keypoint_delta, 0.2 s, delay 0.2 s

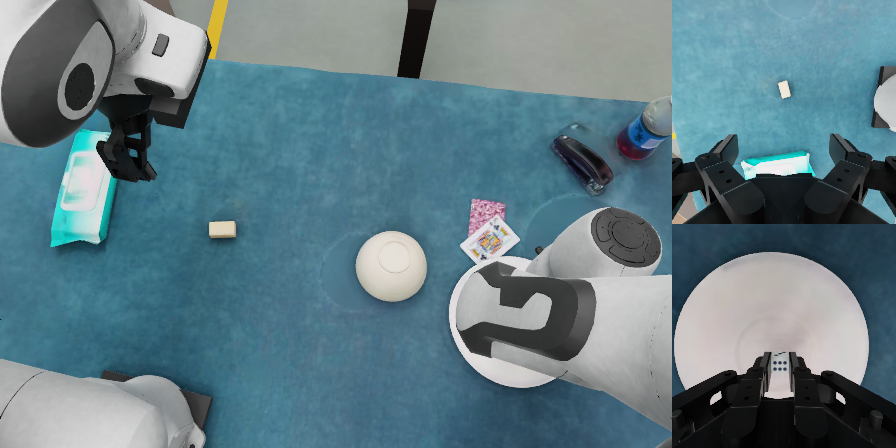R 275 849 141, -3 100 -8, -90 -6 -43, 17. L -204 582 303, 0 100 -1, -21 -2 -98, 85. Camera 891, 0 95 32, 100 0 0

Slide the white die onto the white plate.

R503511498488499496518502511
